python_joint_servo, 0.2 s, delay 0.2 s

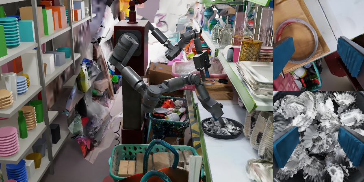R joints 149 -51 21 91 54 -60 -153, 491 -319 63, 48 25 -84, 42 -91 -3, 55. L joints -137 -99 146 -91 -23 112 -39, 447 138 162, 29 -3 -96, -42 -90 -10, 61. Torso joints 360. Base. Camera 248 -1894 792, -12 93 -34, 99 13 0
right.servo_j([2.594, -0.893, 0.370, 1.590, 0.941, -1.053, -2.676])
right.gripper.move(0.055)
left.servo_j([-2.393, -1.728, 2.554, -1.590, -0.405, 1.963, -0.673])
left.gripper.move(0.061)
torso.move(0.360)
base.move(0.000, 0.000, 0.000)

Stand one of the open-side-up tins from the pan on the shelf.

right.servo_j([2.589, -0.899, 0.364, 1.575, 0.937, -1.040, -2.677])
right.gripper.move(0.054)
left.gripper.move(0.062)
